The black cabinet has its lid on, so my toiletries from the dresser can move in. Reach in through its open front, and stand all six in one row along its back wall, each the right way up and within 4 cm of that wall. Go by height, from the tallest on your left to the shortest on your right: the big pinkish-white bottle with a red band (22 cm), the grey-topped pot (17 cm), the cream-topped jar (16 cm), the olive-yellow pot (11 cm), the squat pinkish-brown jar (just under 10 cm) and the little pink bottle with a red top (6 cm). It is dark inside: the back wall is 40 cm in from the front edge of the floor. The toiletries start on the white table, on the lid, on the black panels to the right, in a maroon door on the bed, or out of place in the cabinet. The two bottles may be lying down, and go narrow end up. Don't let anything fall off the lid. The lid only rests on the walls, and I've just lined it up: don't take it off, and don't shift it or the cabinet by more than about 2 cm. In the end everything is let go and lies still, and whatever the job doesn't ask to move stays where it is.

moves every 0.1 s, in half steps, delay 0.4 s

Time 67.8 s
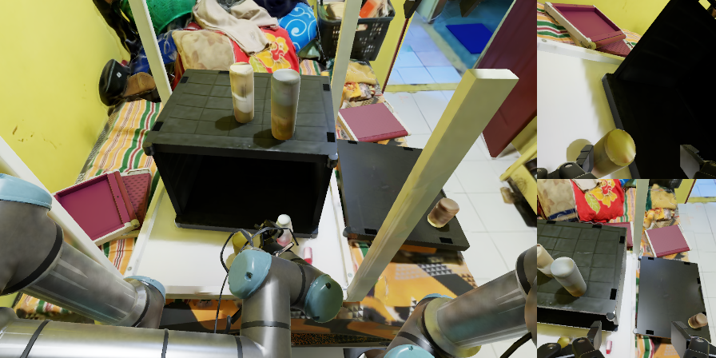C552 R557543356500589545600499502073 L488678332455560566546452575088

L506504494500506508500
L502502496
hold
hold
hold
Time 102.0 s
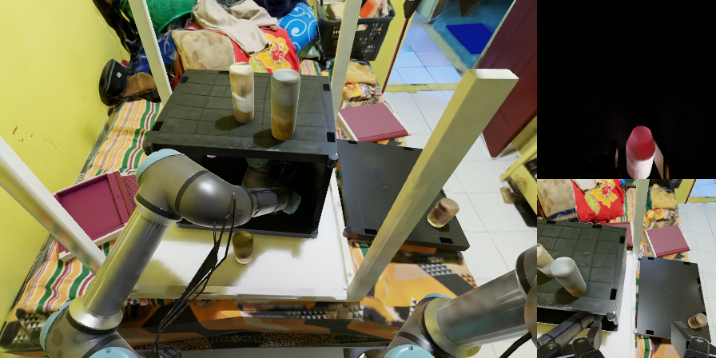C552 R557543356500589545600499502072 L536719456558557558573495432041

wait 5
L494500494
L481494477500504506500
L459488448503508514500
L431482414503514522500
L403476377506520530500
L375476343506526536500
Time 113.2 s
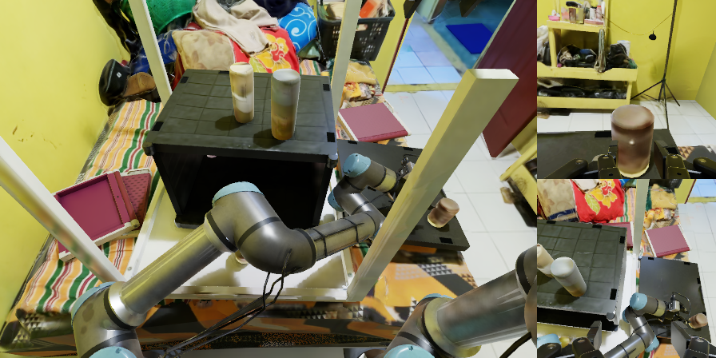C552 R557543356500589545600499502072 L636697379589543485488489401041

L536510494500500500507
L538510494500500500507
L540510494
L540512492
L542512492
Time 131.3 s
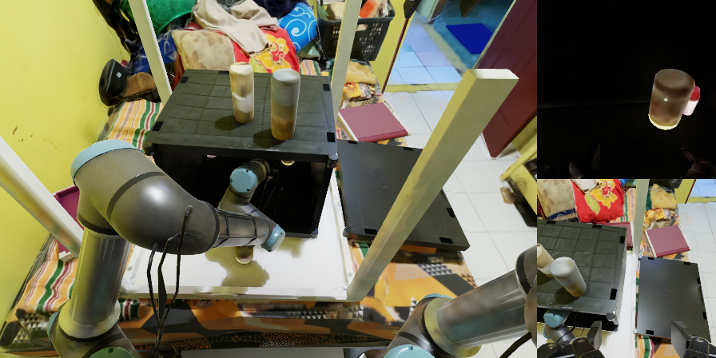C552 R557543356500589545600499502072 L497706427519565574598494481077

L498498496
hold
hold
hold
L504498494
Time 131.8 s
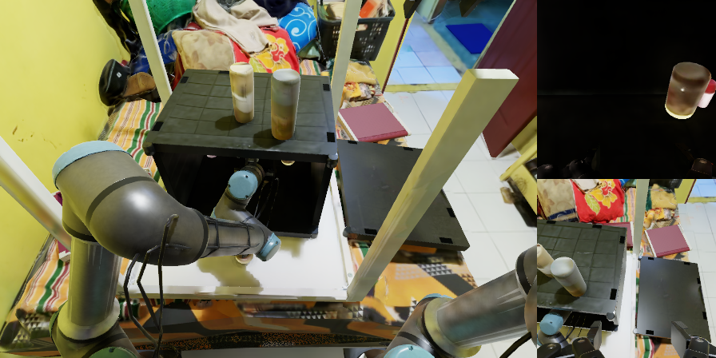C552 R557543356500589545600499502072 L491705422512566574599496487077

L515498477496498498500
L533498454492496498500
L552498423488494497500
L570496392486492497500
L580494361484490497500
L584492333482488499500
L583490307482486501500
L574488289484486503500
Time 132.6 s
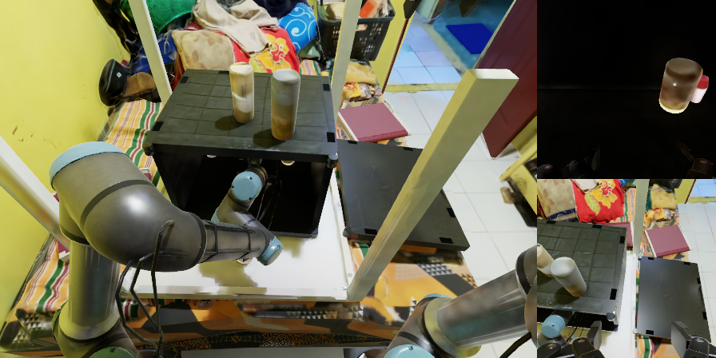C552 R557543356500589545600499502072 L495705417511568572599495489077

L559486278488486505500
L543484275492486504500
L525482278498486506500
L508480287504486506500
L492480302508488506500
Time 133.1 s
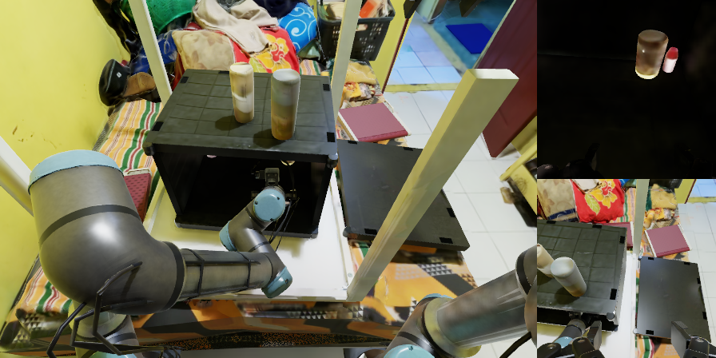C552 R557543356500589545600499502072 L508703392507575566600494496077

L480478321514492503500
L473480341516494501500
L468480364518496499500
L467482386518498499500
L471484410518500497500
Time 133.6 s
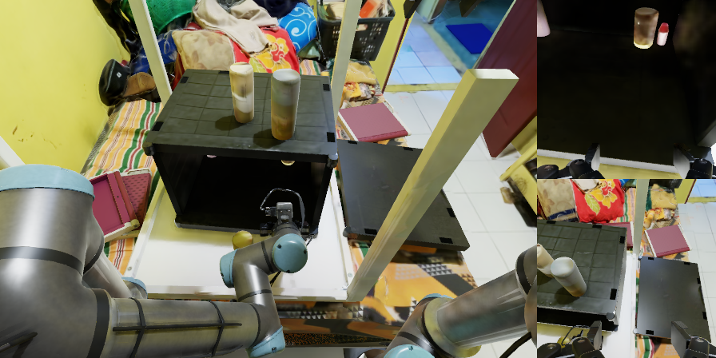C552 R557543356500589545600499502072 L512701359500575566600497503077

L474486431516502497500
L481490453512502497500
L488494471508502498500
L493498484
L496500492
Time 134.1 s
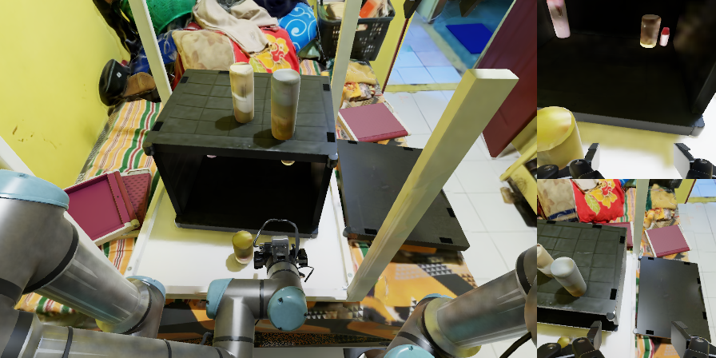C552 R557543356500589545600499502072 L508698339499569572600496505077

L498500496
hold
hold
hold
hold
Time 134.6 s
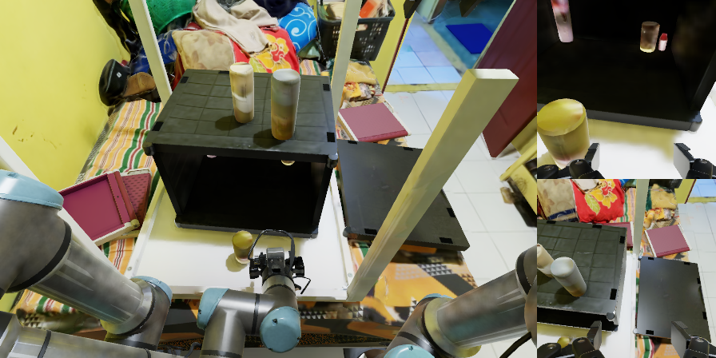C552 R557543356500589545600499502072 L506697334500566575600495504077

L486508495500498502500
L451524485504496506500
L406544475509492510500
L368558472513490511500
L352562475517490511500
L369552484517492509500
L405536492512494505500
L442522497508498504500
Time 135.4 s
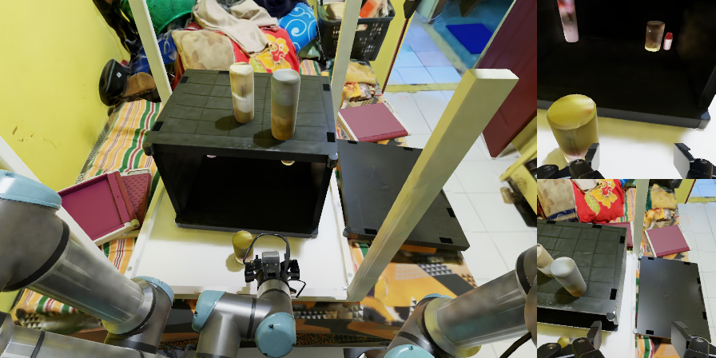C552 R557543356500589545600499502072 L501699332498565576600497505077

L468510500
L484506501
L494502500
hold
hold
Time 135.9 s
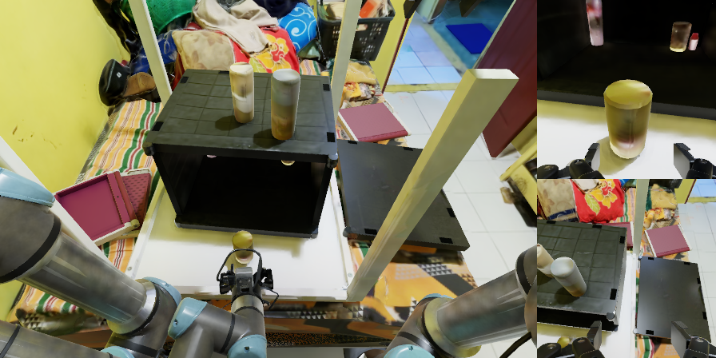C552 R557543356500589545600499502072 L484706330492559580600500509077

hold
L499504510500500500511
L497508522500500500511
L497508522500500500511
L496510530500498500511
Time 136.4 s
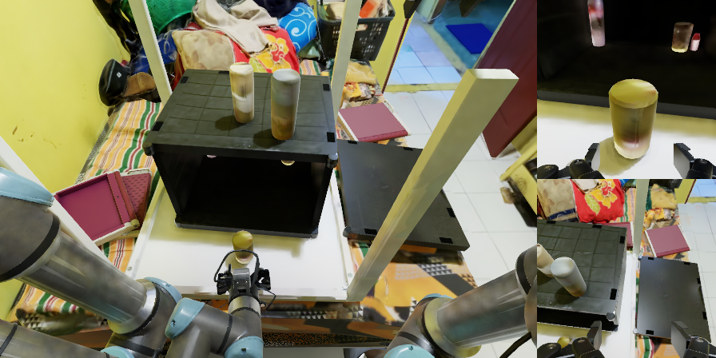C552 R557543356500589545600499502072 L482707330492559580600501509077

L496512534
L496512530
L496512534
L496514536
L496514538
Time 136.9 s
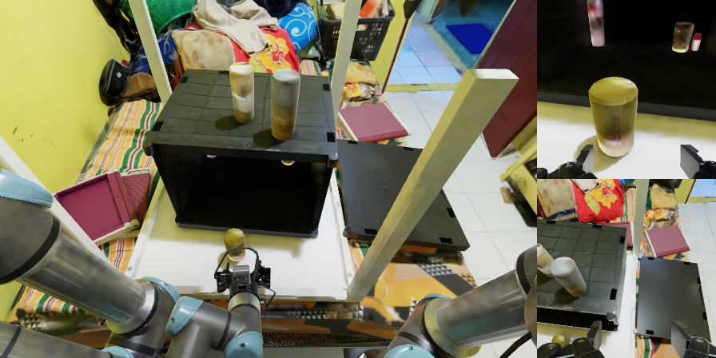C552 R557543356500589545600499502072 L482708332492559580600500509088

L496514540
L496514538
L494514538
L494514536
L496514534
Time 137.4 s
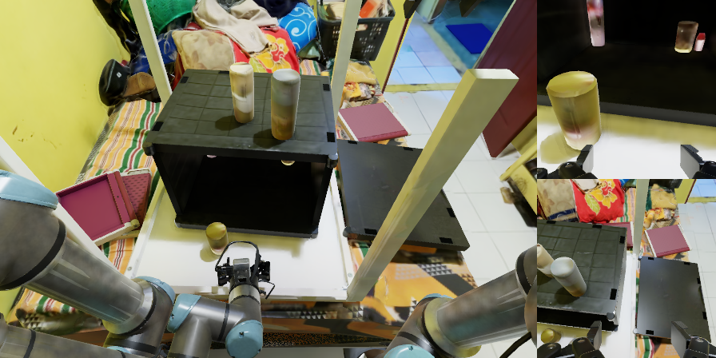C552 R557543356500589545600499502072 L482709337492559580600500510088

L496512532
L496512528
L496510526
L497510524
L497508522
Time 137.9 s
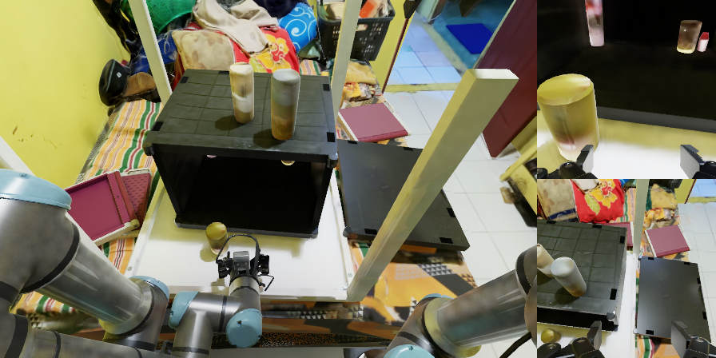C552 R557543356500589545600499502072 L481711343492559580600500510088

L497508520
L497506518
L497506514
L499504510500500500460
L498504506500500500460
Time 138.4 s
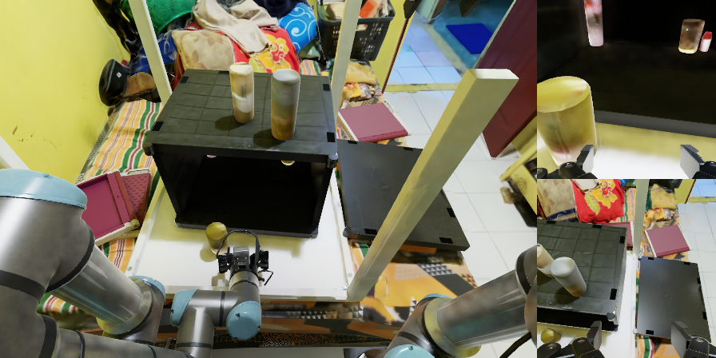C552 R557543356500589545600499502072 L481713347492559580600500510088

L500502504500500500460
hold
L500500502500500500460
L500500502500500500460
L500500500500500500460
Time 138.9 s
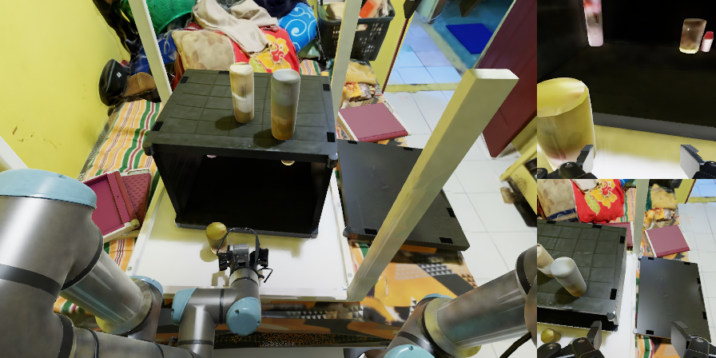C552 R557543356500589545600499502072 L480714349492559580600500510081

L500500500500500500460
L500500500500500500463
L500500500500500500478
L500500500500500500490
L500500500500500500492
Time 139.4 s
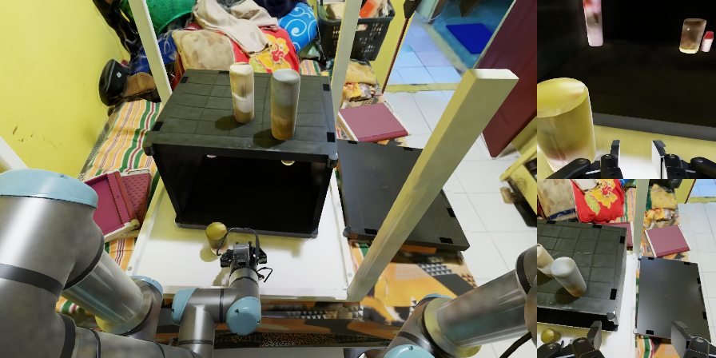C552 R557543356500589545600499502072 L480714349492559580600500510029

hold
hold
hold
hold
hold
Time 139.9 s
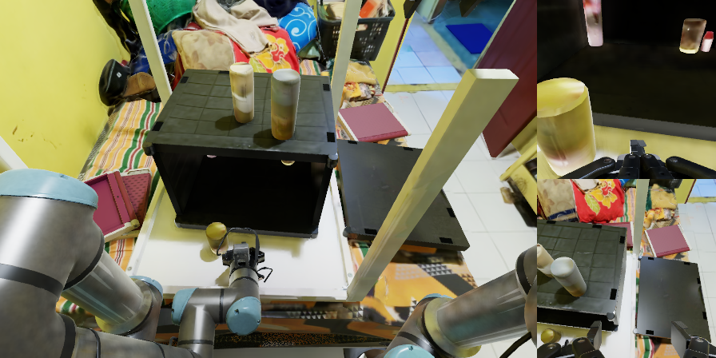C552 R557543356500589545600499502072 L480714349492559580600500510000

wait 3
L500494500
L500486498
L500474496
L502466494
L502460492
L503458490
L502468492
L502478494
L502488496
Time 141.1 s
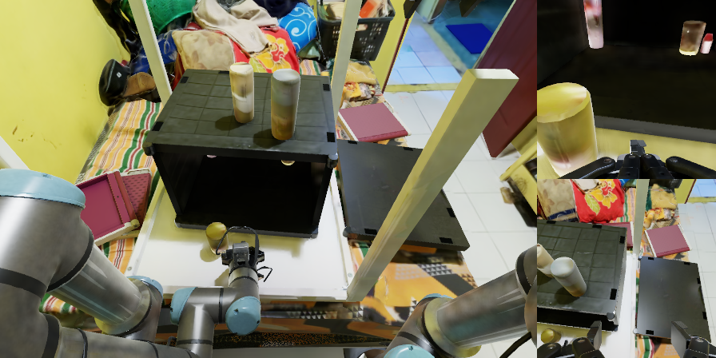C552 R557543356500589545600499502072 L480711348492559580600501510000

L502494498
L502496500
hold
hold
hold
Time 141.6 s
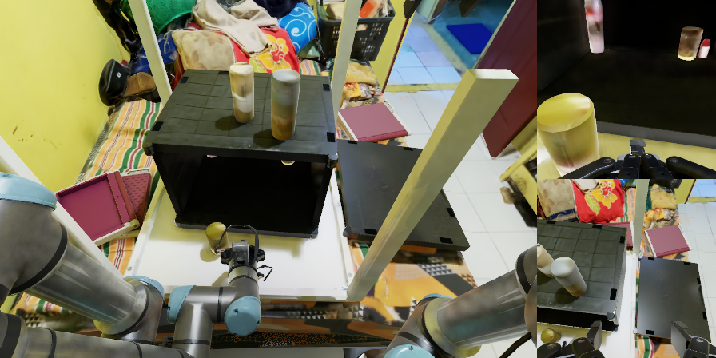C552 R557543356500589545600499502072 L480707347492559581600501510000

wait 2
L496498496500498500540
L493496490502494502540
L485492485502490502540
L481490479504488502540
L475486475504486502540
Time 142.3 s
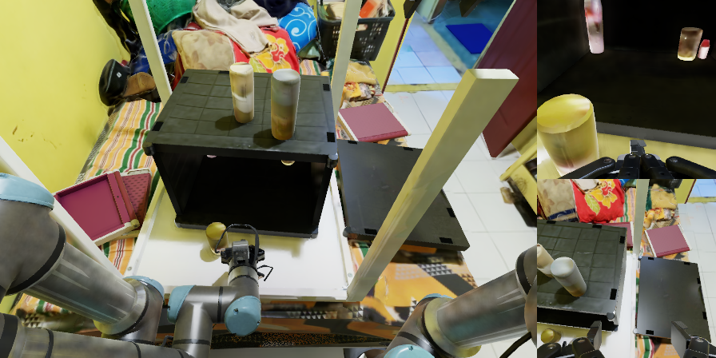C552 R557543356500589545600499502072 L481707347492559580600501510000

L470484474506484502540
L468482474506482502540
L464480474506482504540
L471484480504486502537
L469482480504486502522
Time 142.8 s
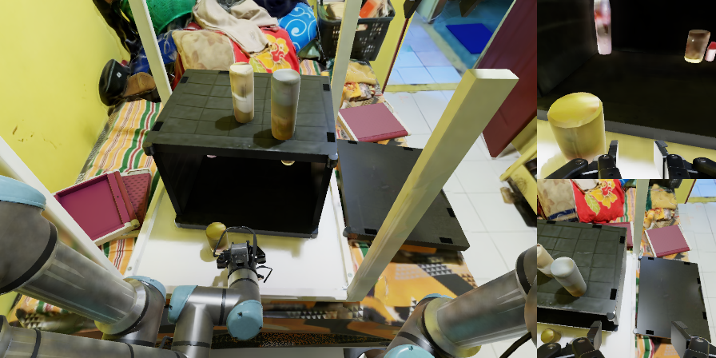C552 R557543356500589545600499502072 L478705345487558581599501515040

L469482480506486502510
L469484482506486502507
L465484486506484504500
L461484488506484504500
L457484492506484504500
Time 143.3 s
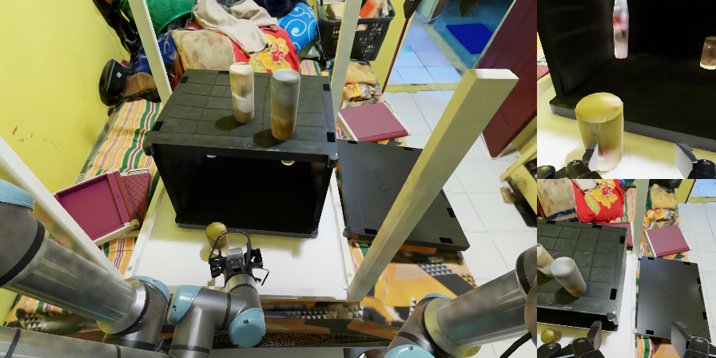C552 R557543356500589545600499502072 L473703342480556581597502523083

L462486494506486502500
L466494506504490502500
L473502518504492502500
L476508527
L482510529
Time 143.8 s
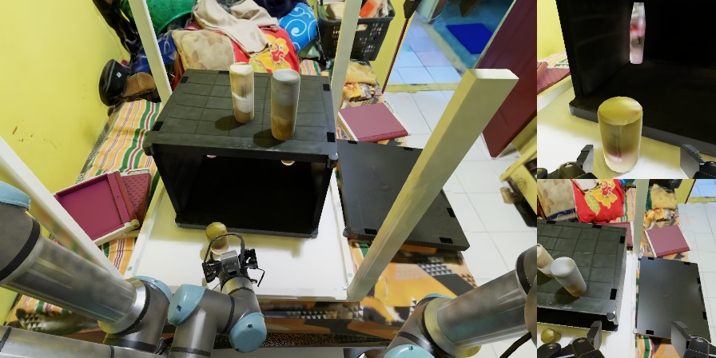C552 R557543356500589545600499502072 L468701340473553580595502531088

L482514533
L484516535
L484514533
L484516537
L482516539
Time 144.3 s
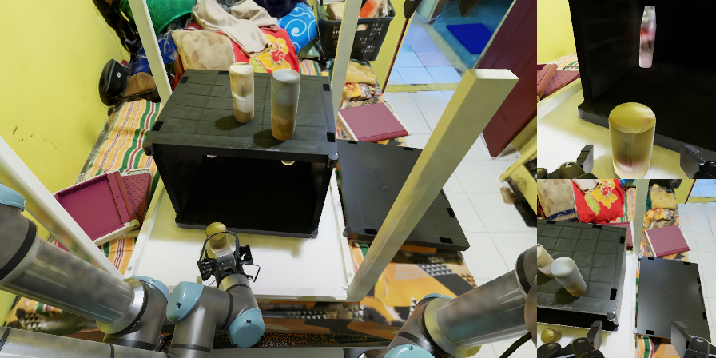C552 R557543356500589545600499502072 L464701342469551580594502535088

L486514531
L486514531
L486514531
L486514531
L486514531
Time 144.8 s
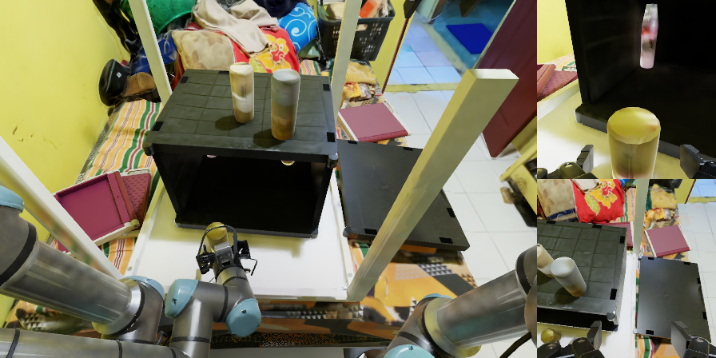C552 R557543356500589545600499502072 L462703347469551580594502535088

L486512531
L488512529
L488510527
L489510523
L491508521
